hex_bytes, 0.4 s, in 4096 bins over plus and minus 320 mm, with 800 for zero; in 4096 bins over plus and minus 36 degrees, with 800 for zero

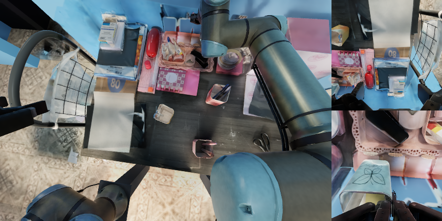R 138 547 494, 8 88 48, -99 3 10, 3. L -311 250 59, 7 87 49, -99 0 13, 88. Camera 688, -7 98 16, 100 7 0

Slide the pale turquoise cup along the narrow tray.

8057CE805800800800FF7800800800800800800000
